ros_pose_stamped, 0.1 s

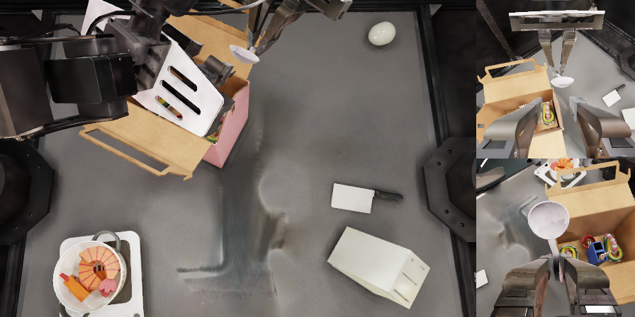R 148 -29 290, -54 43 -73, 64 77 -2, 7. L 90 28 356, 51 -46 -73, -66 -75 1, 34. Camera -107 -8 698, 24 1 -97, -1 -100 -1
right_pose: {position: {x: 0.1478, y: -0.0294, z: 0.2900}, orientation: {x: -0.318, y: -0.873, z: -0.116, w: 0.351}}
right_gripper: {position: 0.0066}
left_pose: {position: {x: 0.0903, y: 0.0276, z: 0.3561}, orientation: {x: 0.870, y: -0.326, z: 0.344, w: 0.134}}
left_gripper: {position: 0.0337}

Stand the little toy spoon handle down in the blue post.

right_pose: {position: {x: 0.1493, y: -0.0263, z: 0.2941}, orientation: {x: -0.326, y: -0.868, z: -0.119, w: 0.356}}
right_gripper: {position: 0.0000}
left_pose: {position: {x: 0.0988, y: 0.0202, z: 0.3490}, orientation: {x: 0.868, y: -0.324, z: 0.353, w: 0.131}}
left_gripper: {position: 0.0346}
